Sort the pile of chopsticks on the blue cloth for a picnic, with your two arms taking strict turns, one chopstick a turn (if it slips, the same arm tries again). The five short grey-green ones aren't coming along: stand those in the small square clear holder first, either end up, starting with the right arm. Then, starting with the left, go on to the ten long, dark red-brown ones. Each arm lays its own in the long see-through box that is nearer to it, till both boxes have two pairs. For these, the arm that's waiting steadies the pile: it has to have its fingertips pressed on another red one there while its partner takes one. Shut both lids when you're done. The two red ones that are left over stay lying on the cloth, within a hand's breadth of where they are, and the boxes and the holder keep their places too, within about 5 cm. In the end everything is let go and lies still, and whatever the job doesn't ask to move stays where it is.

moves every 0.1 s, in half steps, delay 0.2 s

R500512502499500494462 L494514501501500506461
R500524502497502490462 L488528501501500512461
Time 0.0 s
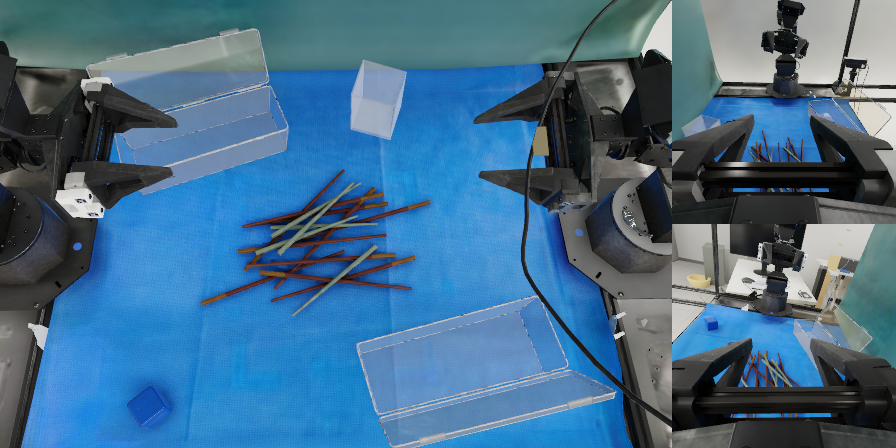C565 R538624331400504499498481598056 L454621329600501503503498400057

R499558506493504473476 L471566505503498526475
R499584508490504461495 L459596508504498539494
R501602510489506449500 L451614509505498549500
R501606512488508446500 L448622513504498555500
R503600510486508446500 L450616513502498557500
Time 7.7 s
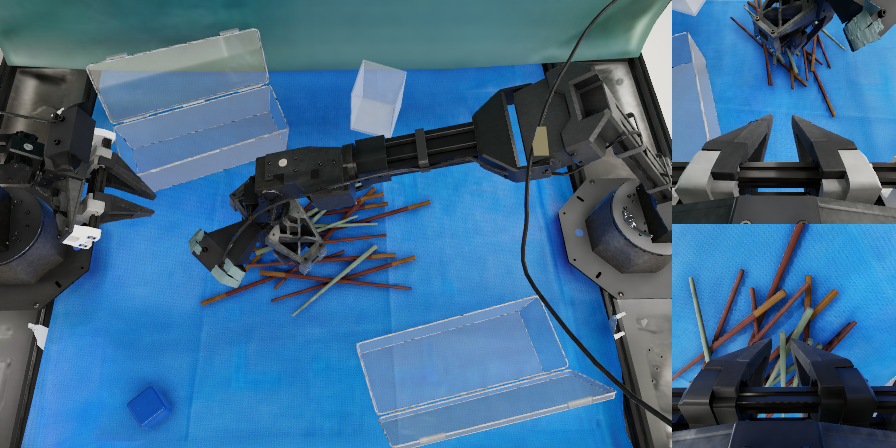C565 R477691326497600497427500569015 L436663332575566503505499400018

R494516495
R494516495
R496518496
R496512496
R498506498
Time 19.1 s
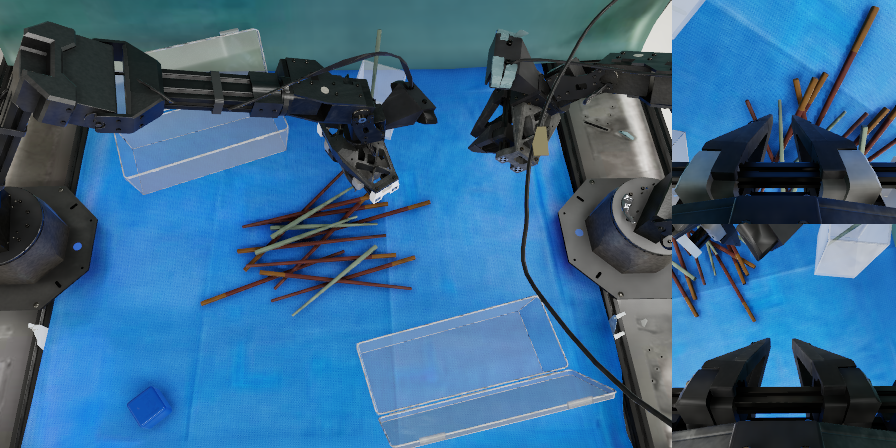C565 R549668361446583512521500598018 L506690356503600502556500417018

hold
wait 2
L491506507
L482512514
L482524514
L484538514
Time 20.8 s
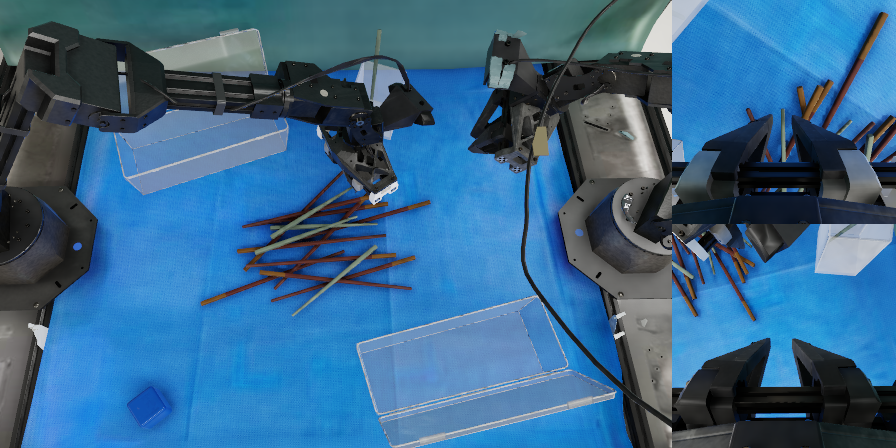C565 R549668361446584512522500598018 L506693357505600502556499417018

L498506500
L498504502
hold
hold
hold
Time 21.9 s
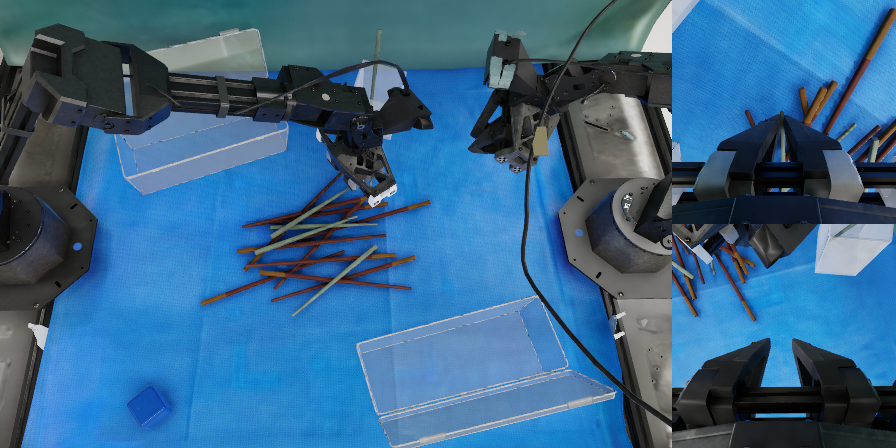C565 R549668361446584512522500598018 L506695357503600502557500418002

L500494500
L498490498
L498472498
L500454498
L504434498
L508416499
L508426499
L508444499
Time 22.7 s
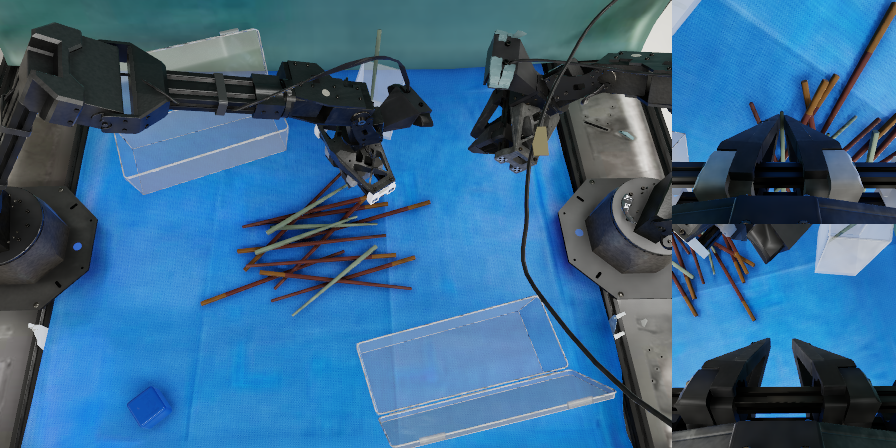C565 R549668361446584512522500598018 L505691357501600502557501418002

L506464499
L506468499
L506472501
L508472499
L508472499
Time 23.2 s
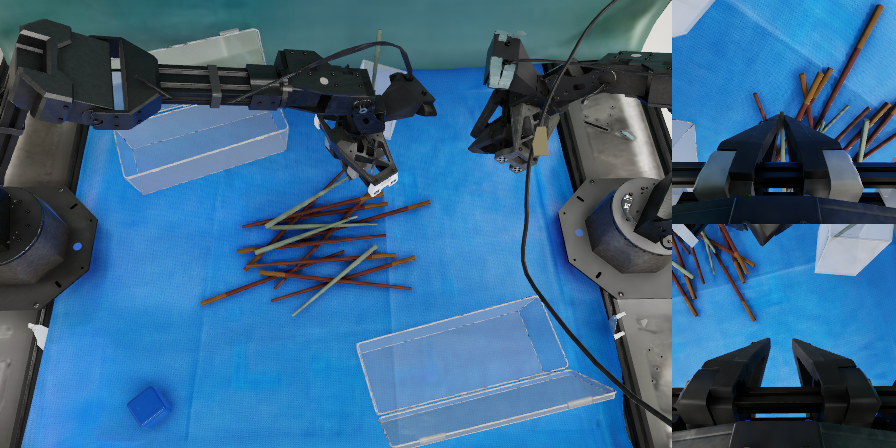C565 R549668361446584512522500598018 L505686357501600502557501418002

L506472499
L504480498
L504488496
L502496498
hold
hold
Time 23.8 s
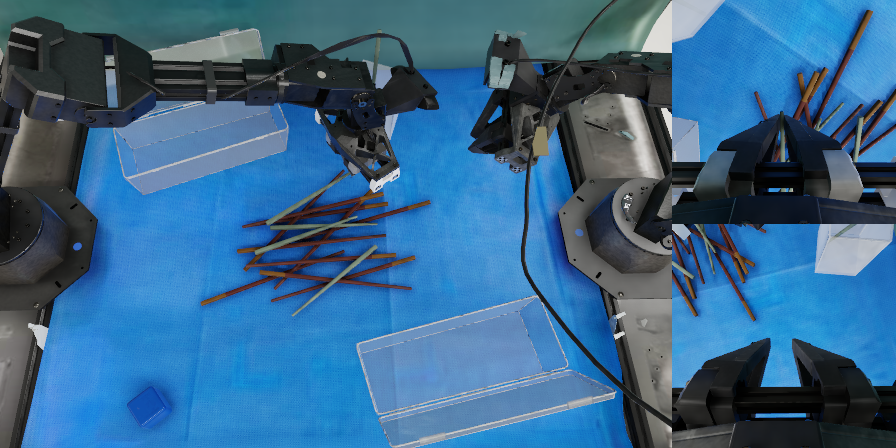C565 R549668361446584512522500598018 L506683357503600503556500417002

hold
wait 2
L503490506501498494499
L505480513505496488499
L507454533511494475499
L509436549516490463499
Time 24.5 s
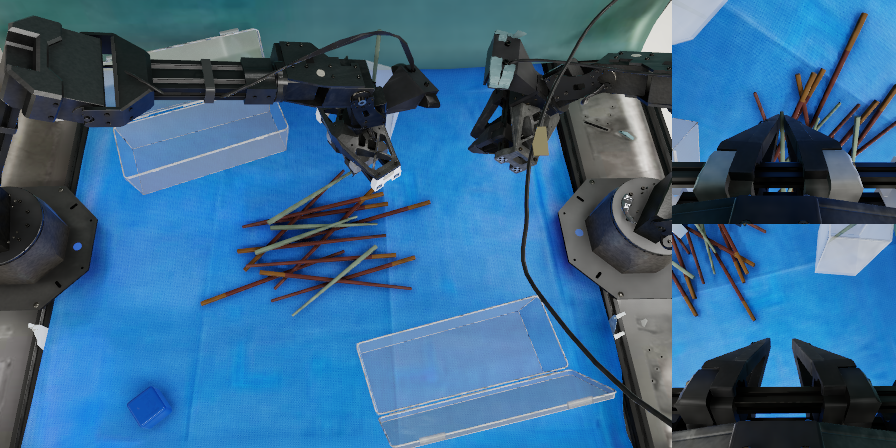C565 R549668361446584512522500598018 L507681357506600503556499417002

L510422561519488456499
L511418572521488452499
R493502493498494498500 L510418573521488450499
R485506486499490494500 L511420572521488450499
R461512466495476485500 L511418572521490450499
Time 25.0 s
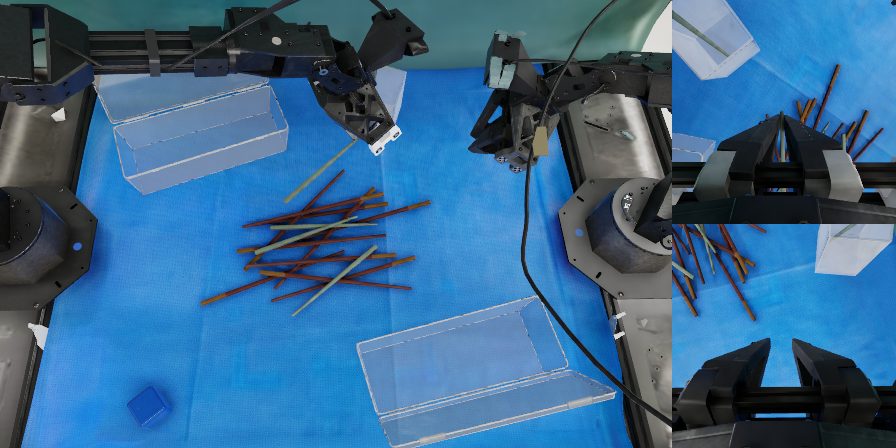C565 R549668361447584511521500598018 L510664366536592516558492419002

R441514448494464479500 L511418570521492450499
R425520430493454475500 L513418572521492450499
R419522425495452473500 L512418574523492452499
R414526421497450472500 L514428576523494452499
R408526416499450472500 L514440578523496452499
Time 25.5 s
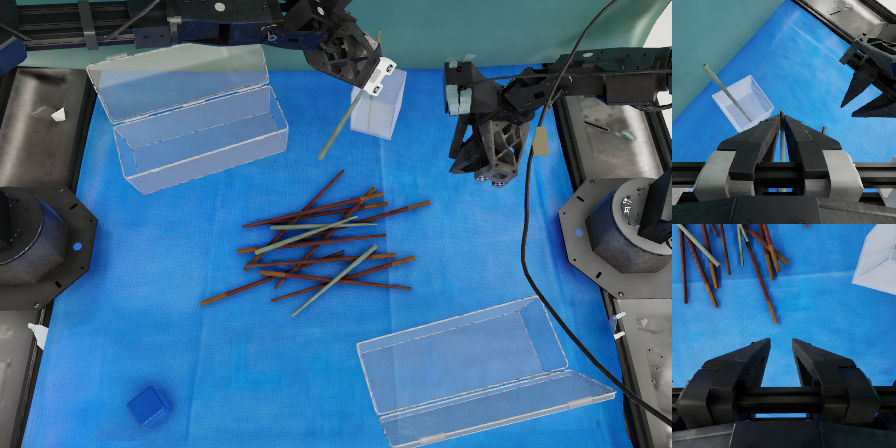C565 R540673352458591497500503600018 L514643380567567532557481420002

R403528409503452474500 L517466588521498450499
R399528407507452475500 L516482594521500450499
R394528402510452479500 L518506594521502456499
R394528400512454481500 L519520590518504460499
R394526400513458487500 L513542564511506473499
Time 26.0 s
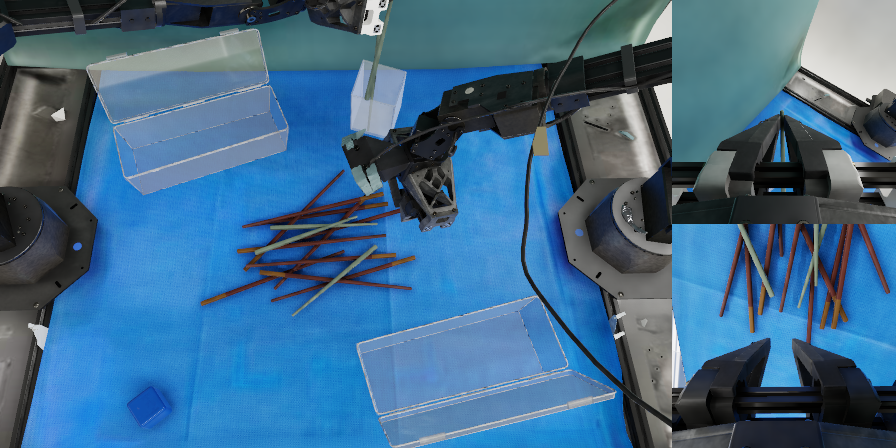C565 R520681335483598486465507594018 L519626396586527542549474417002

R392524400513462489500 L510554541506506483499
R396524403515466494500 L506576517501504492499
R399522405514470497500 L504600500
R423510428512478501500 L501620494
R445500448508486503500 L501624488496498504499
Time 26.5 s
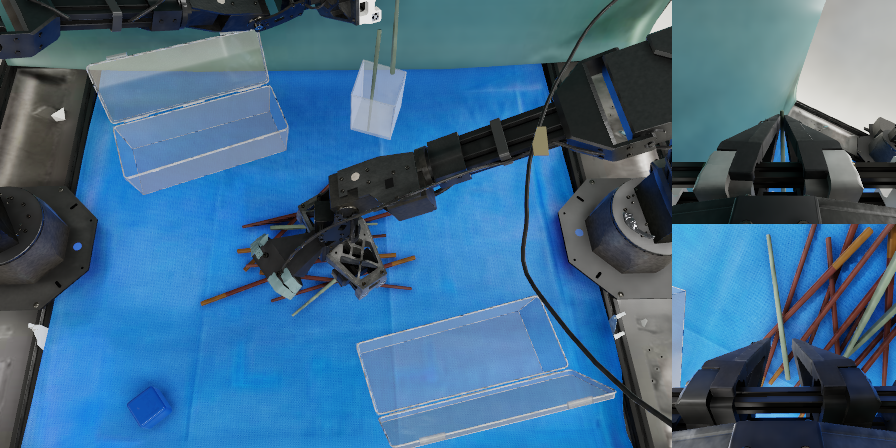C565 R497690315498600493441504580018 L521630406591506541541473413002

R467486474504494504500 L502622484495498506499
R483482486501498506500 L502616484495498506499
R489476491501498506500 L499600488495500506499
R493478493 L499584492
R493476493 L496564496
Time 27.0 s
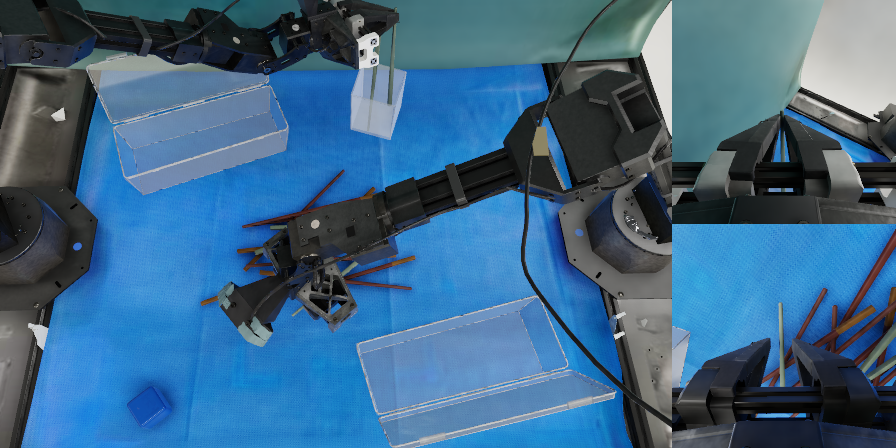C565 R489694307500600498434502575018 L521648404591506541541473413002

R493476491 L496554498
R495478493 L496544500498498504517
R495482493 L496542498497498506517
R494480495 L496540498497500506512
R494482497 L496540498495500506500
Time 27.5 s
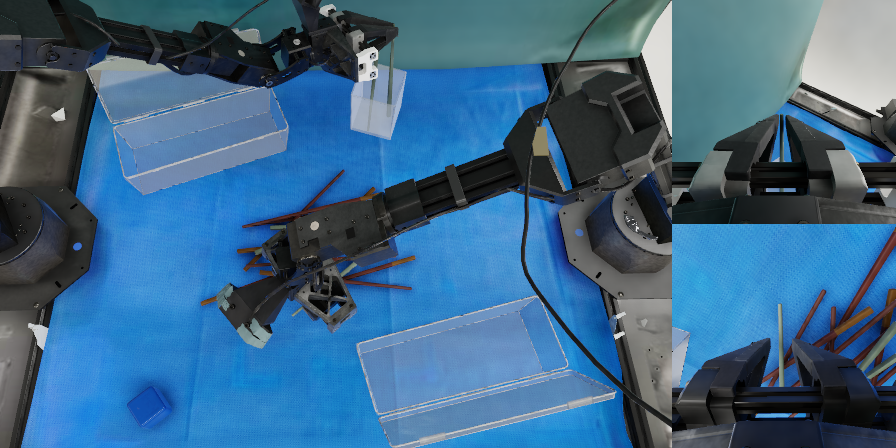C565 R488694307499600498434501575018 L521652403591506542542473413011

R498488500 L496540498495500506500
R500494500 L496530500
L498518500
L500508500
hold
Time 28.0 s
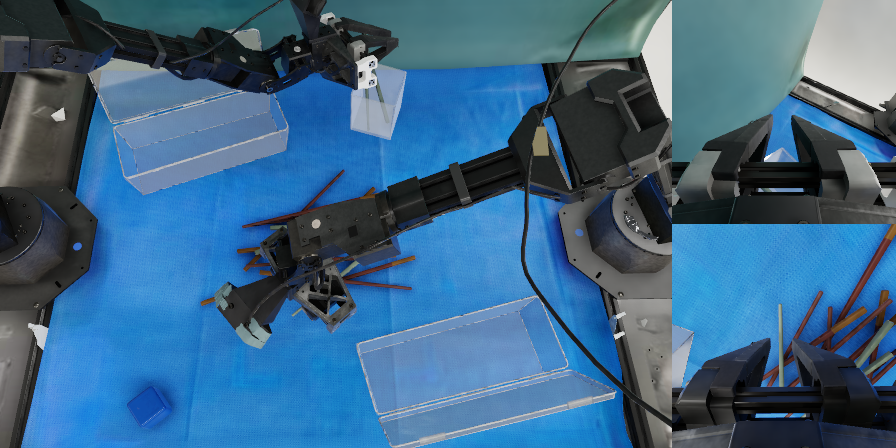C565 R488691307498600498434500575018 L521657403591508542542473414018

hold
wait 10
R506506501 L500486504
R514512501 L499474508
R510522501 L477454504
R506532501498500500500 L460428502
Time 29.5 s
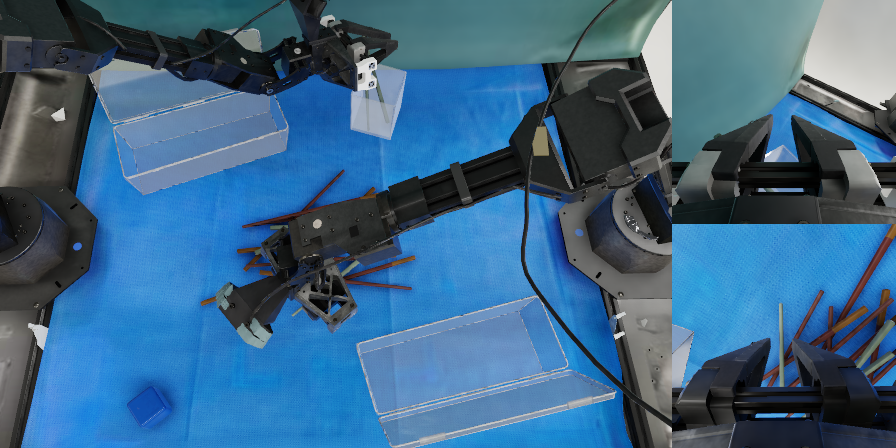C565 R488692307498600498434500575018 L521658402591510541542472414018

R496528498 L421434484504498504500
R490528497 L395456467505496511500
R494526501 L384486452505494527500
R494522501 L383504445506494541500
R494516501 L384520437505496551500
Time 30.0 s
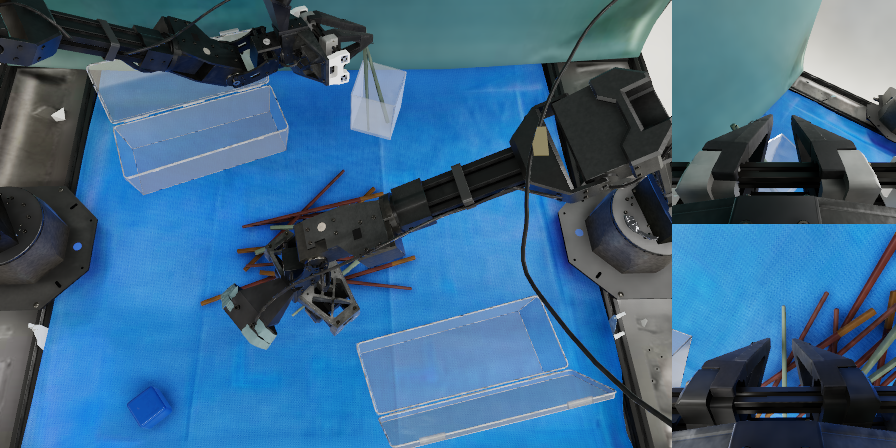C565 R489694306496600497434500575018 L508650398590514542544475414018

R494516501 L387526432503500553500
R496518502 L383532425500506554500
R496516502 L379536423496510554500
R496510502 L375538423492514553500
R498506502 L374542420491518551500
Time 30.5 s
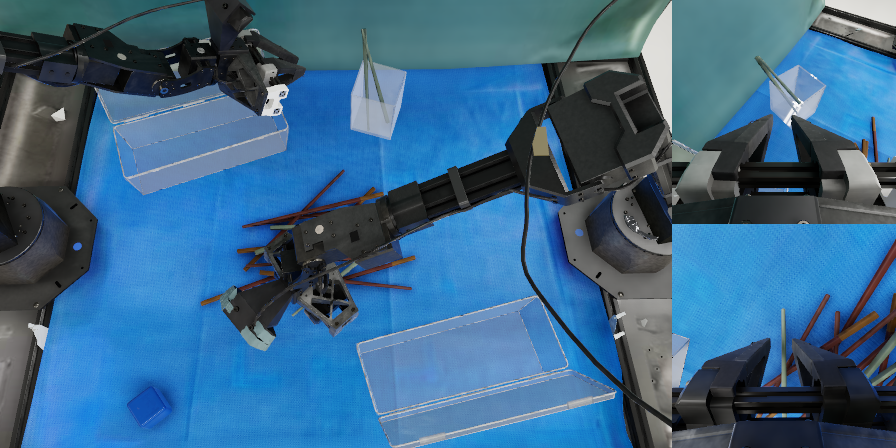C565 R488696306497600497434500575018 L483654384578544543550496413018

L374544420487522549500
L374546418481522544500
L375546423476520538500
L379544427476520534500
L407536444479516524500
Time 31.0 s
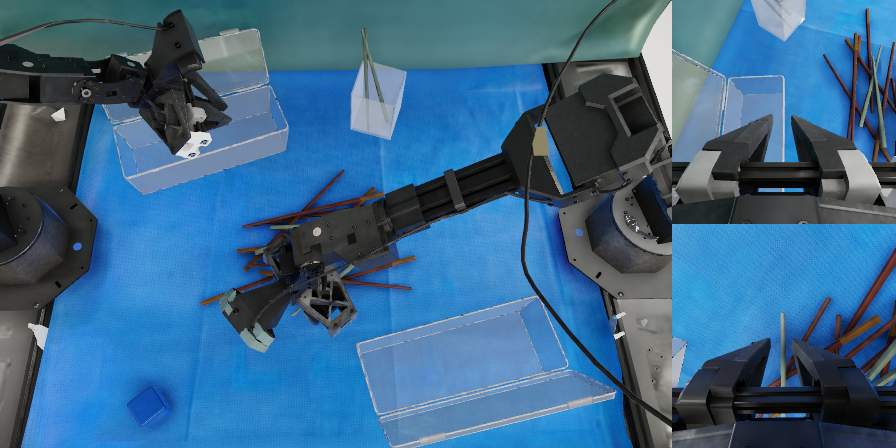C565 R488697306497600497434500575018 L456661367563572528534507406018

L434530459482510516500
L462522478487504511500
L481518490491500507500
L492514495496500504500
L494514497
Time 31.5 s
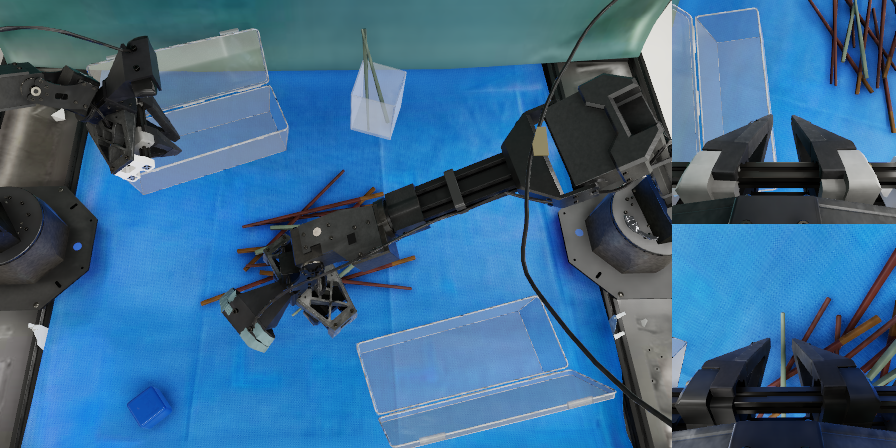C565 R488697306497600497434500575018 L440665358556582515524501403018

L496512498
L496514500495500506500
L496510500
L498508500
hold
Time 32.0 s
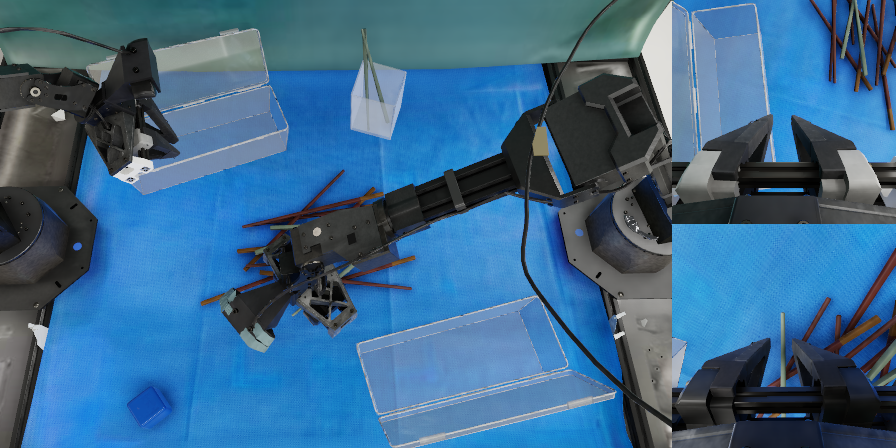C565 R488697306497600497434500575018 L440666357555582514524500403018

hold
hold
hold
hold
R498500498500500500483
R500502500500500500483
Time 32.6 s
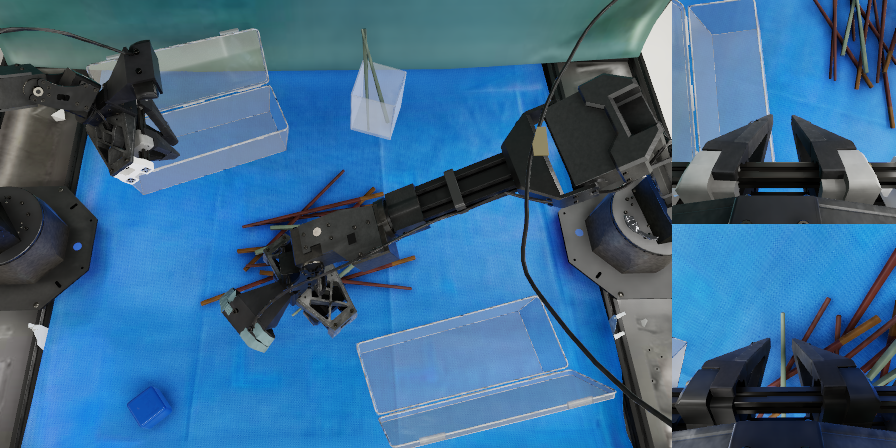C565 R488697306497600497434500575018 L439667357554583513524499403018

R500500502500500500494
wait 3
R500492498
R500488500
R500472502
R498452500
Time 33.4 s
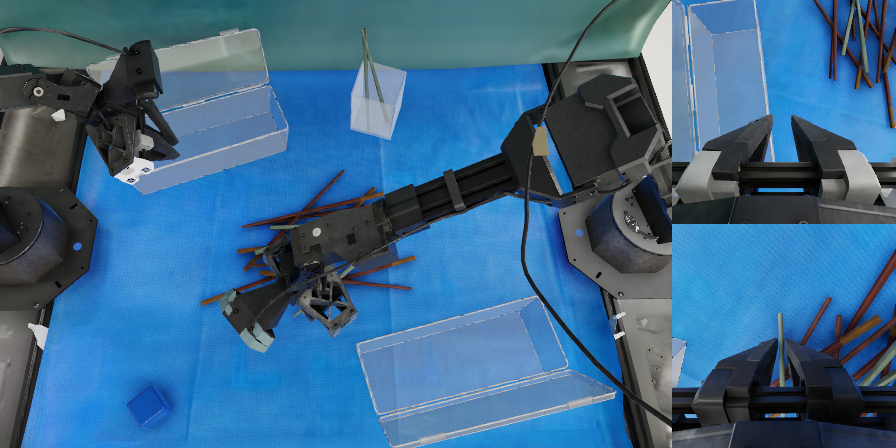C565 R488697306498600497434501575002 L439667357554583513524499403018

R496434500
R492418499
R492432497499500506499
R494450497
R494466499
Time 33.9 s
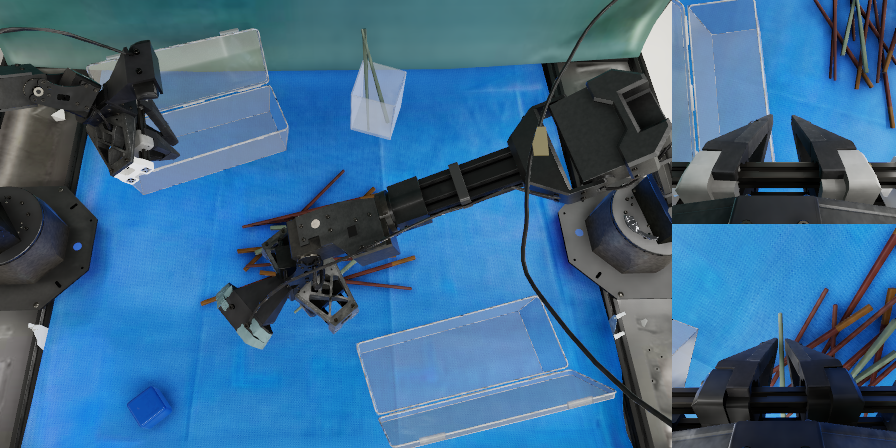C565 R489690306500600498434502575002 L439667357554583513524499403018

R494470499
R494474499
R492474499499502506499
R494476499499502506499
R494476499
R496482500
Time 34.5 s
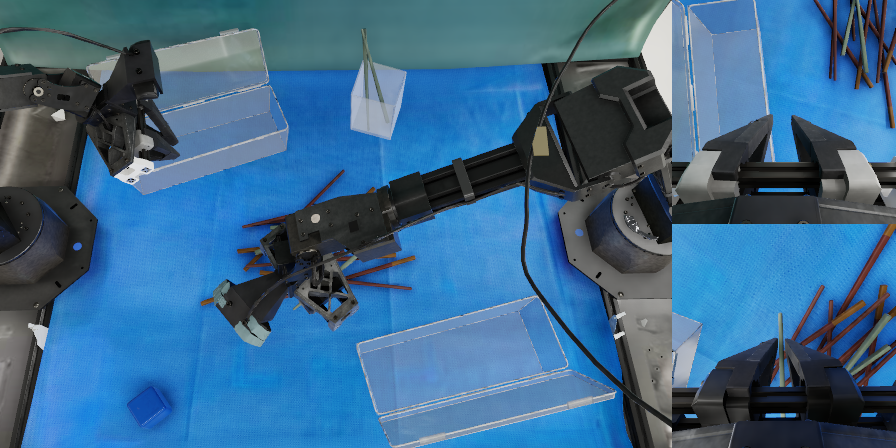C565 R489687306500600498434502575002 L439667357554583513524499403018

R498490500
R498494498
hold
hold
hold
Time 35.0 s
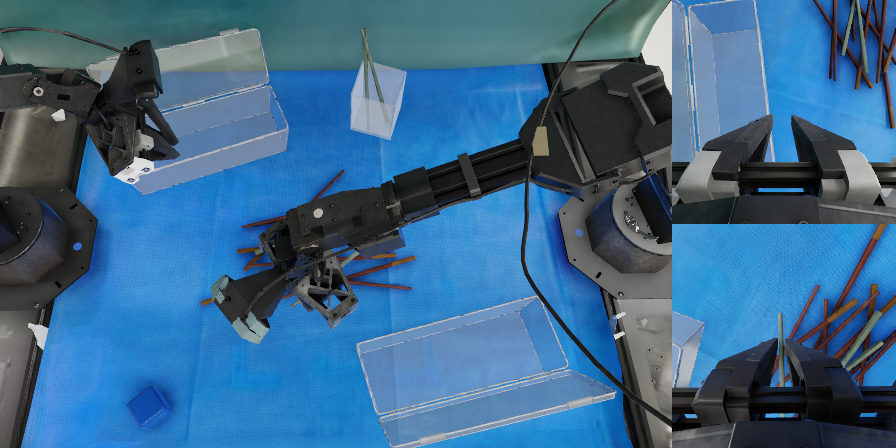C565 R488685306498600497434500575002 L440667357554583513524499403018

R503490512500504504499
R506482523501510510499
R517466550502520520499
R526458579501530526499
R528450597501536532499
R529450604500538536499
R532450598498536538499
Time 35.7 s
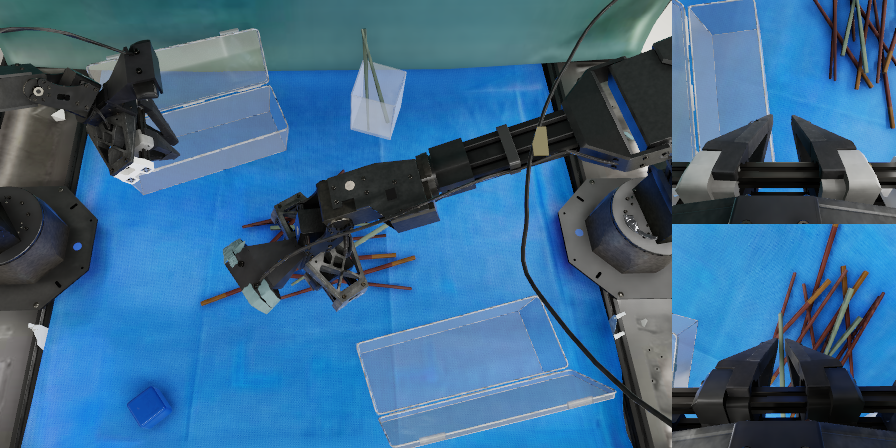C565 R489676313481598498445491583002 L440667357554583513524499403018

R532454594498534538499
R530456594496534540499
R533458592496534540499
R531460592496534538499
R531460592496532540499
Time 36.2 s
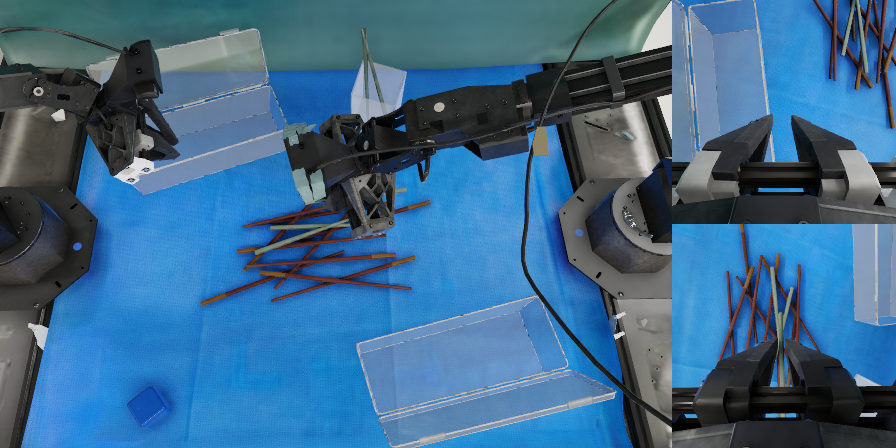C565 R494660334450587505476480595002 L440667357554583513524499403018

R531464592496530540499 L512504497496502504500
R531464592494530540499 L525506495491504509500
R529464591494530540499 L558520484482508522500
R528464593494530540499 L587530475475512532500
R530474598494530540499 L612540468474512537500
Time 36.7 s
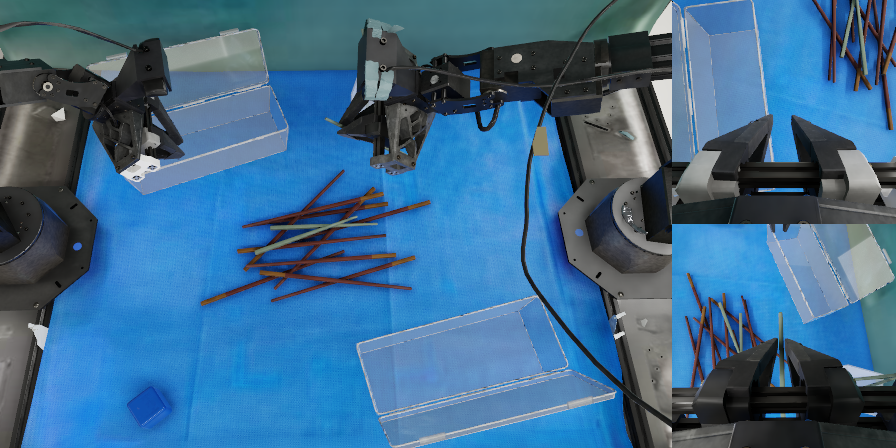C565 R499644353426564518507481598002 L442668357551585510524497403018

R532484602494530540499 L622544465478510540500
R534502612490528539499 L630544465486506539495
R536516620486528539499 L632542466492504537495
R537528627482520538499 L632540468501498530495
R537534629480516536499 L632538466505496527500
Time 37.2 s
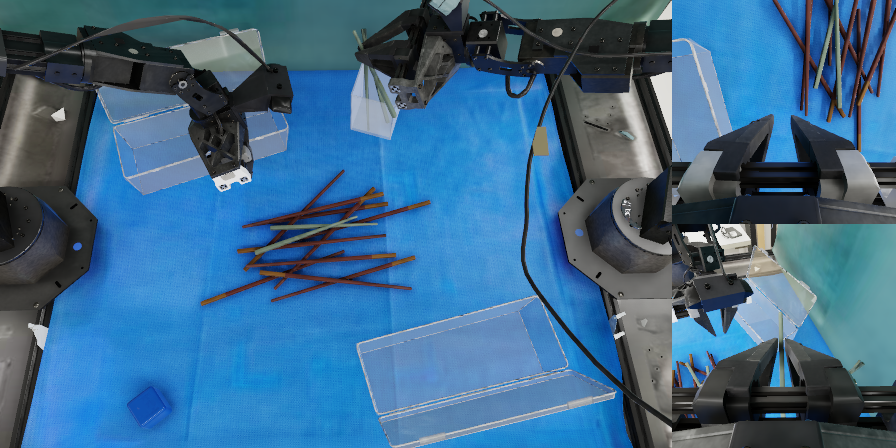C565 R506632376413535534535496593002 L468677351524597492522486403015

R535542622477510532499 L632536468510490521500
R531544610475504530499 L634534470512488517500
R521562573480500518499 L611524474513488511500
R512568541487498509499 L591514477514490505500
R499588508490496501499 L554498488510494501500
